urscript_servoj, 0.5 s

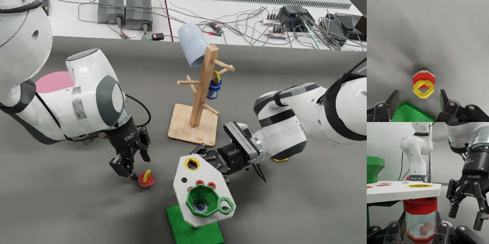R joints 77 51 -36 -125 128 73 -155, 264 40 113, -36 93 3, 93 36 0, 40. L joints -18 14 -23 -140 -44 151 -61, 317 155 71, -23 -36 -90, 86 -51 -1, 62. Camera -116 197 787, 63 -19 -75, -13 -98 14
servoj([1.3365, 0.8820, -0.6215, -2.1798, 2.2276, 1.2663, -2.6980]) # right
rq_move(134) # right
servoj([-0.3177, 0.2524, -0.3973, -2.4511, -0.7606, 2.6324, -1.0642]) # left
rq_move(71) # left

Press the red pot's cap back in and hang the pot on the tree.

rq_move(253) # right
servoj([-0.3390, 0.3512, -0.4160, -2.4267, -0.7904, 2.7228, -1.0375]) # left
rq_move(70) # left
